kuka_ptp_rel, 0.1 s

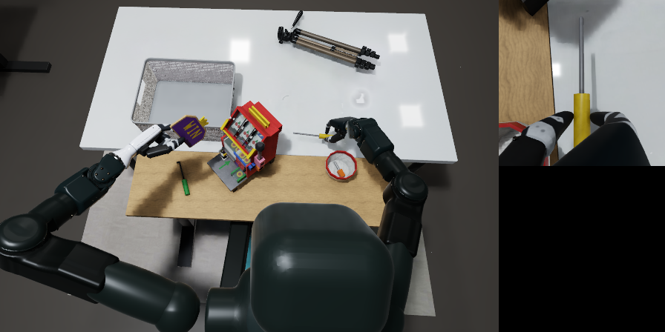R joints -72 -36 69 44 -5 6 38, 597 -202 78, 5 45 -89, 99 -12 -1, 17, tips -31 63 213, -23 97 206, -28 67 143, -46 80 131, -69 90 130. L joints -96 87 -119 -11 -69 -23 7, 444 257 341, 27 -95 -14, 95 29 -14, 5, tips 10 81 216, 3 109 212, 16 73 152, 34 84 140, 58 94 142. Camera 22 49 1137, 39 3 -92, 3 -100 -1

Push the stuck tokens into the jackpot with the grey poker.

R: PTP_REL {A1 -0.07, A2 0.14, A3 0.02, A4 0.31, A5 0.03, A6 -0.15, A7 0.09}
R: GRIP(0.0)
L: PTP_REL {A1 4.77, A2 1.09, A3 3.43, A4 -0.52, A5 5.72, A6 -0.64, A7 4.48}
L: GRIP(0.0)
